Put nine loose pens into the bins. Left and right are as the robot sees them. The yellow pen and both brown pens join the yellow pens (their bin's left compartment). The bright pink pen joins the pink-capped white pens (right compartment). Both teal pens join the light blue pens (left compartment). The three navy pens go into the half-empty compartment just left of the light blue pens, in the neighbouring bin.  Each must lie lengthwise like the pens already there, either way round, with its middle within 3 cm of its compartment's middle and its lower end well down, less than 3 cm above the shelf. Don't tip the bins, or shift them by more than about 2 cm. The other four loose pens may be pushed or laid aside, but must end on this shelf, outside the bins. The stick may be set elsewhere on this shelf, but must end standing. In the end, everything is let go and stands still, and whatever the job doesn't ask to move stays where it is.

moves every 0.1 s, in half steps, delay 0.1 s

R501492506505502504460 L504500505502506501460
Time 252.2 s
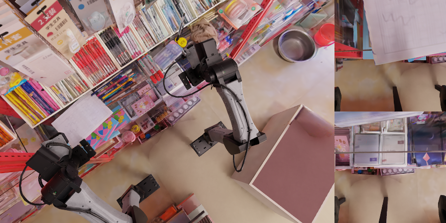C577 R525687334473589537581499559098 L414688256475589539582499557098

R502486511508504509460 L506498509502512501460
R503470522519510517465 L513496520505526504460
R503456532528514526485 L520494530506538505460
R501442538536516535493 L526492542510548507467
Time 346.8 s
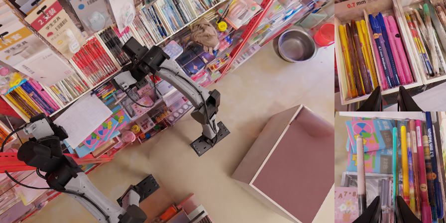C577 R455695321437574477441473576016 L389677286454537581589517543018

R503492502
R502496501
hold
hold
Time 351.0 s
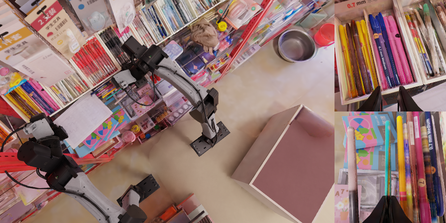C577 R456697323439576478441474577005 L389677286454537581589517543018

R509440484508498516495
R504450485505498514495
R501458488502498514495
R500458487502496514495
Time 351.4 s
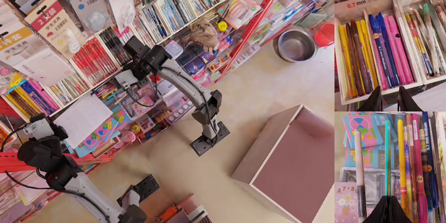C577 R457694323438576480442472577005 L389677286454537581589517543018

R500458487502496514495
R498458486502496514495
R497464490502496514495
R495476494500498510495
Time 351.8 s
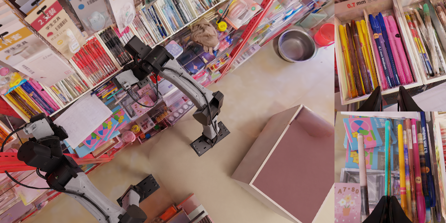C577 R458691322435574481442470576005 L389677286454537581589517543018

R494488498501498506495
R494498501
R495500504
R496500505
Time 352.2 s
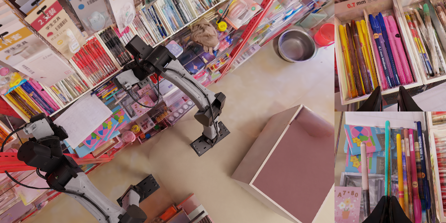C577 R457689321434572480443468575005 L389677286454537581589517543018

R496504505
R498508503
R498510503
R498510503
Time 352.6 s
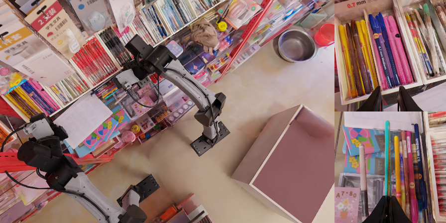C577 R457688321433572481443467575005 L389677286454537581589517543018

R498510503
R498510503
R499508502
R499506502
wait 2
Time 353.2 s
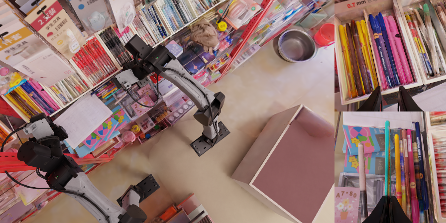C577 R457689321433572480443468575005 L389677286454537581589517543018

R508498506500508503495 L516500509496508502483
R514494511500514507495 L531502519493514502483
R525488517499524512495 L557506531489524504495
R536468522501532518495 L579506542485532506500
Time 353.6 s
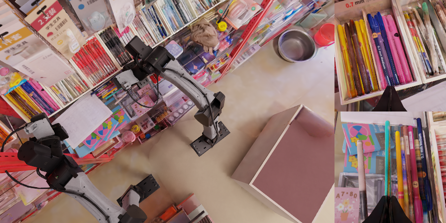C577 R457692322433572481445470578005 L391678287456538581590518540000

R532454524506532522495 L574502538485530506500
R529450527506534525495 L577496538484532508500
R527458531505538524495 L579496538484534508500
R529468532501536521495 L577502538482532507500
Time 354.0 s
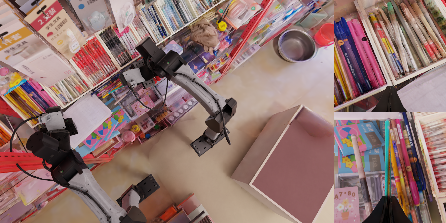C577 R463688324425566492460466585005 L402678294468543584594524524000

R529466535503538522495 L581510539481534505500
R531460536505540524495 L582512537479534504500
R530462533506538522495 L577510534481532505500
R532458537505540524495 L579510535480534507500
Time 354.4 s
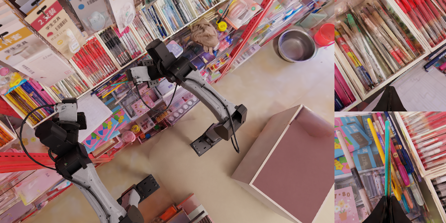C577 R467687328420560504478464591005 L414679301481549585596528505000

R534458541505542526495 L581514536478536506500
R532464537503540522495 L571514532481532505500
R537460543505542524495 L573520533480534507500
R541456549505546526495 L575522534478538509500
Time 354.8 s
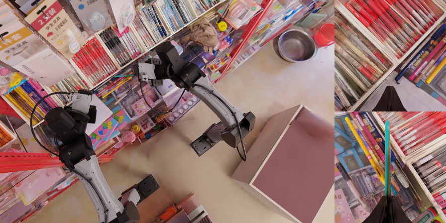C577 R472684332417553518497464593005 L425681307493556583594531487000

R539462542506540522495 L562516527482532507500
R545460549506542525495 L564522531481536508500
R549456558507546528495 L570526530480540507500
R542464550505538524495 L559520525484534505500
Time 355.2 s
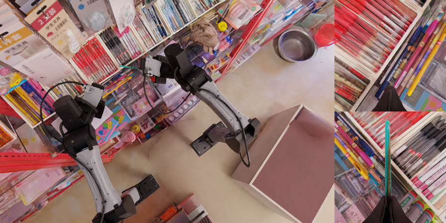C577 R478682339418546533517464592005 L433683314503562578589534469000

R546460555505538524495 L562524524484536505500
R550458563506540525495 L561526522482536504500
R552464560506538522495 L557518524486534505500
R557462564507538523495 L559526522483534502500
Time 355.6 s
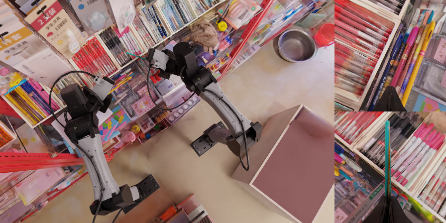C577 R484681348422540547536468587005 L440686320513568573582535454000

R559458565508538526495 L551532516482530501500
R557460564507538523495 L542528514484526501500
R559458565509538524495 L534534508484520498500
R560456566509540524495 L526536502485514496500
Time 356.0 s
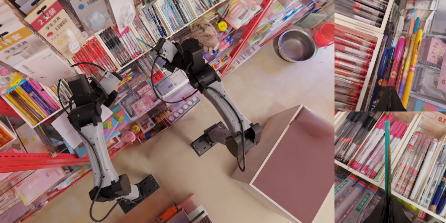C577 R492678357427534560552471580005 L444690324518573566575533443000

R557462564507538523495 L520530500489510494500
R559466568506540525495 L518520499492508494500
R561470572505540524495 L518510496495508494500
R558478569504538521495 L518508496495506494500
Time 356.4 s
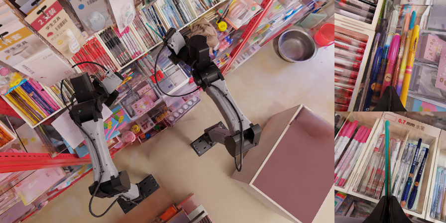C577 R500675366435527572567476570005 L445693324519574564575531441000

R556478575504538521495 L518508496495506494500
R551472582506536522495 L518508496494506495500
R552466587507538523495 L518508496494506495500
R539458595511532518495 L515506496495506496500
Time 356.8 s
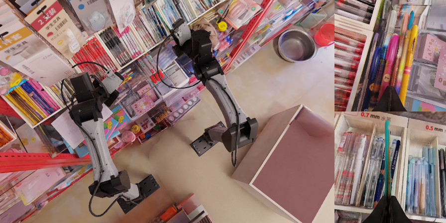C577 R506678378446526580579484559005 L445694324521575562575529440000

R526450595514524515495 L512502497
R515448596515518514495 L507498498
R514456571514514511495 L503496500
R510466563511512508495
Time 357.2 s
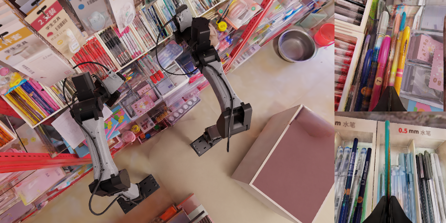C577 R508676393451524584584487552005 L447694324523576561574527438000

R505470556511510506495
R501468561511508506495
R507472543509508504495
R511484526508508503495
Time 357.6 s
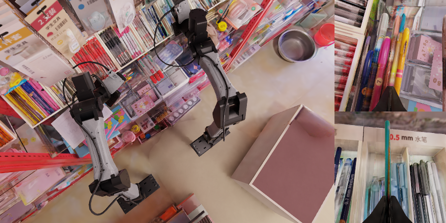C577 R506677401452524584585487552005 L447694324523576561573528438000

R512490514506508502495
R509496512506508502495
R509500512506508502495
R509502512504508501495
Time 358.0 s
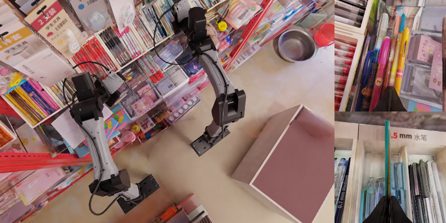C577 R506678402452524585585487551005 L447694324523576561573528438000

R509506512504506501495
R507510510503506500495
R507514510503506500495
R507516510503506500495
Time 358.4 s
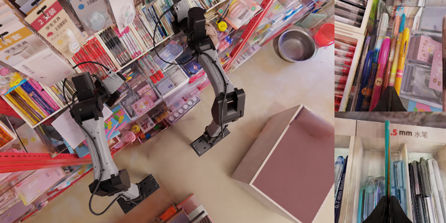C577 R506680402453525584585487551005 L447694324523576561573528438000

R507510508504506498495
R507502508506506499495
R508496506506506499495
R510496507506506499495
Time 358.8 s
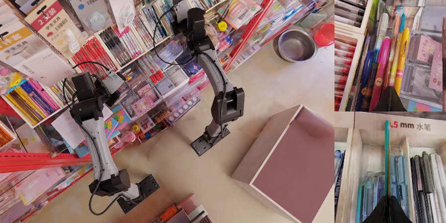C577 R506681403453526584585487552005 L447694324523576561573528438000

R508496506506506499495
R508496506506506499495
R506496505506506499495
R506496505504504501495
R503494502
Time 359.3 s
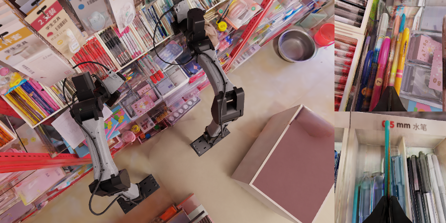C577 R507682403455525586586486549005 L447694324523576561573528438000

R502494501
hold
hold
hold
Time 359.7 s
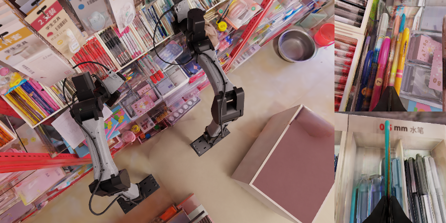C577 R507681404455524586586486549005 L447694324523576561573528438000

hold
L499506502
L496512505498498499500
L498514506
L498520506
L496520505496500499500
L498520503
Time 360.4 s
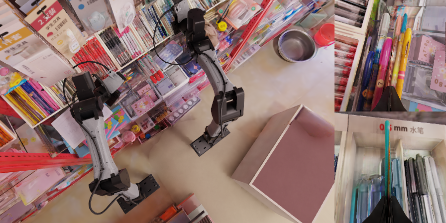C577 R507681404455524586586486549005 L447695325523576561573528438000

L498518503494500498500
L499512502
L500510500
L498510499
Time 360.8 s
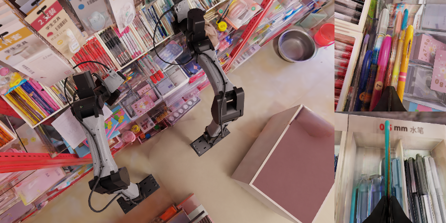C577 R507681404455524586586486549005 L446697325523576560574526438000

L498510499
L498512499
L498510499
L498512499
L498512499
L498512499
L498512499
L498510499
L500510497
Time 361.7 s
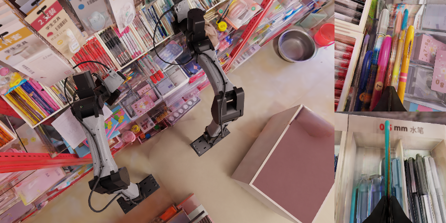C577 R507681404455524586586486549005 L446697326523576560574527438000

L501510496
L501510496
L500500500500500500500
hold
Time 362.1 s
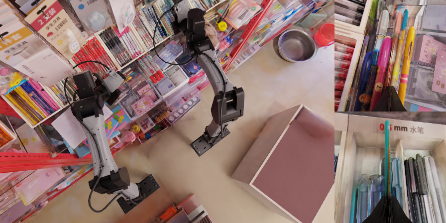C577 R507681404455524586586486549005 L446697326524576561573527438000

hold
hold
R501500498500500500514 L500500500500500500517
R501500498500500500512 L500500500500500500517
R501500498500500500509 L501502498500500500513
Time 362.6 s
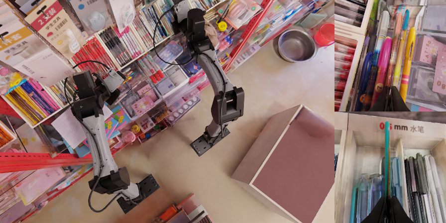C577 R507681404455524586586486549016 L446697326524576561573527438016

hold
L500494497
L500494497
L500480493504500501500
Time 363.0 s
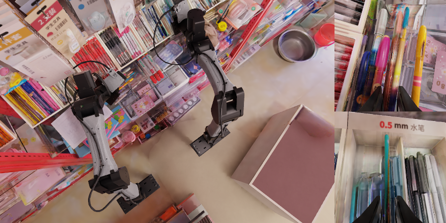C577 R507682404455524586586486549016 L446698326524576560573526438017

R500496500 L503468490508500503500
R500496500 L504456485510500503500
R500496500 L507442480512500504500
R505474486 L507430478516500505500
R511450473501496498500 L507420478521500506500
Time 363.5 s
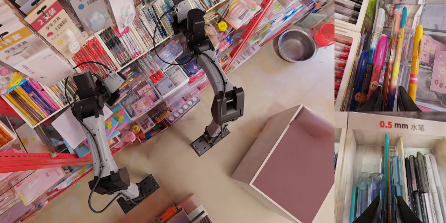C577 R507682404455525586586486549016 L447697325524576560573526438017

R515448444501490496500 L505428476520506507500
R519450422505484494500 L505446474517514508500
R519462409504478491500 L508464473513522510500
R510490430502480491500 L508470476511520506500
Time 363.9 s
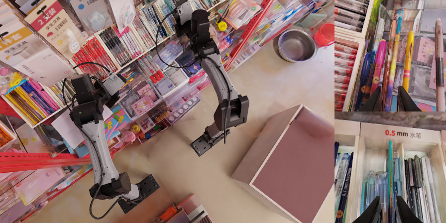C577 R510674393452524584584484552016 L448692322524574563570531436017

R504508438497480490500 L508468476511522506500
R504520442494480491500 L509464474512522507500
R505520441493480490500 L511464473514522505500
R507506445497482490500 L512462474514522505500
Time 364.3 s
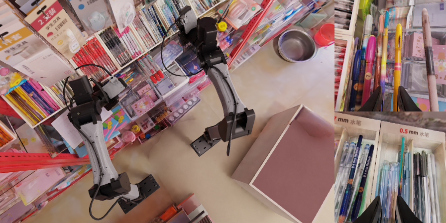C577 R512675384446527580578481559016 L448693319528575560563533430017

R503500460499484494500 L511462478512518504500
R500508467499486494500 L508470489510512503500
R499512474496490495500 L506476495508508499500
R500512477496490495500 L503480500508506499500
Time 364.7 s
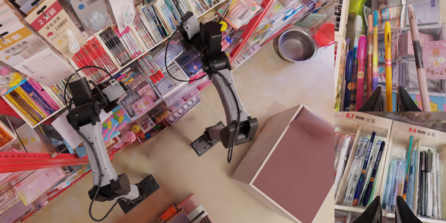C577 R513674378442528577574479564016 L448693317531575558559533426017

R501506478498492496500 L502486504507504498500
R502504481500492497500 L502488504505504496500
R502506487498494499500 L501494506
R500506493 L498500509502502497500
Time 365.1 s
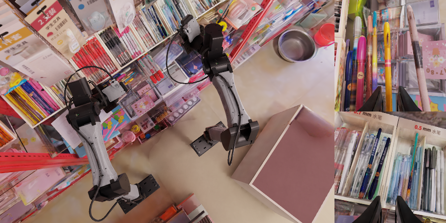C577 R513674375441529575572478565016 L449693317531575558558533426017

R500506497 L498502509
R500506497 L498498509
R500506497 L500492507
R500506497 L500486507506502499500
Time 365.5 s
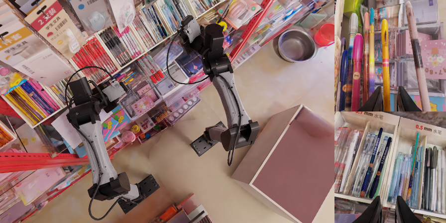C577 R513674375440529575572478566016 L449695317532576557558532425017

R498504499 L500486507506502499500
L500486507506502499500
L500484507506502499500
L499484504506502499500
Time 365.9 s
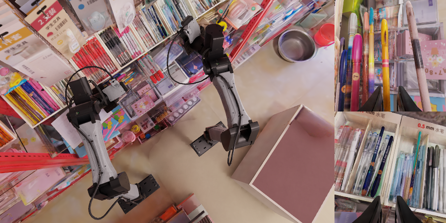C577 R513675375440530574571479567016 L448695318532575557558532425017

L500488503
L502494501
hold
hold
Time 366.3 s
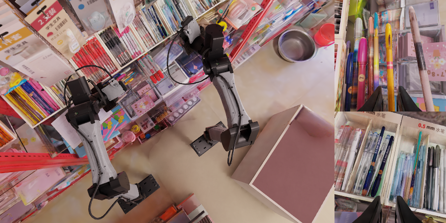C577 R513675375440530574571479567016 L448693319533574558558533425017

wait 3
L499510502
L496516505496500499500
L496516505
L498520506
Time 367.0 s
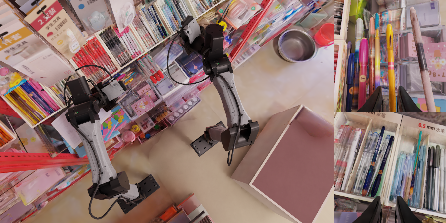C577 R513675375440530574571479567016 L448695319533575558558532425017

L498518503496498499500
L498512503
L498516503496498499500
L496522505
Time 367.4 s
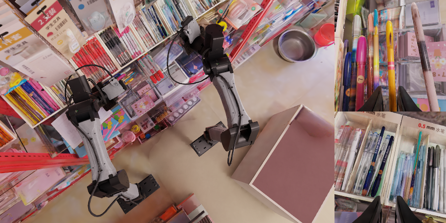C577 R513675375440530574571479567016 L448696320534575557558531425017

L496518505
L498514503
L499512502
L499512502
